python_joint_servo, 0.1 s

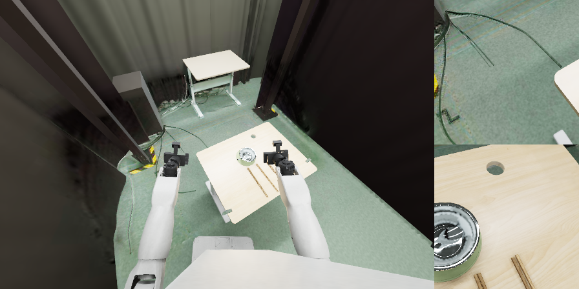R joints 6 -8 0 98 1 -40 1, 600 -281 285, 80 -7 -60, 3 -99 15, 89. L joints -7 8 1 -98 -1 39 0, 590 295 274, 79 10 -61, 0 -99 -15, 90. Torso joints -135. Base. Camera 159 59 999, 57 0 -82, 0 -100 1
right.servo_j([0.100, -0.146, 0.005, 1.717, 0.020, -0.695, 0.016])
right.gripper.move(0.089)
left.servo_j([-0.118, 0.136, 0.019, -1.710, -0.019, 0.687, 0.000])
left.gripper.move(0.090)
torso.move(-0.135)
base.move(0.000, 0.000, 0.000)

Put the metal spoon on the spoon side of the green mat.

left.gripper.move(0.089)
base.move(0.005, -0.005, 0.020)
